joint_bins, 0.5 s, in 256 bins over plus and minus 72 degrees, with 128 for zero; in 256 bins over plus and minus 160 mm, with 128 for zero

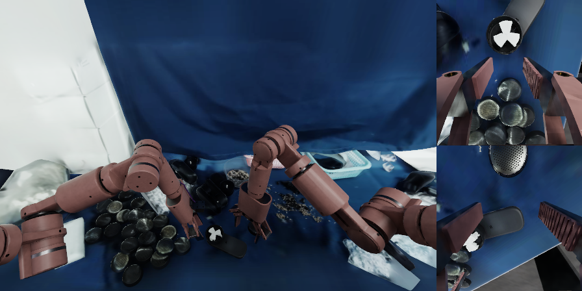R joints -43 100 71 -74 18 113 87, 414 -95 61, 0 4 -100, -70 -71 -3, 71. L joints -132 -99 144 -93 -36 96 2, 414 55 80, 2 -27 -96, -99 -10 0, 41. Torso joints 58. Base. Camera 54 -1 672, 80 -1 -60, -2 -100 -1

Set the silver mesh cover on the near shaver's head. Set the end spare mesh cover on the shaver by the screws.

132 109 107 113 150 118 57 226 160 153 112 90 128 110 148 224 128 128 128 128
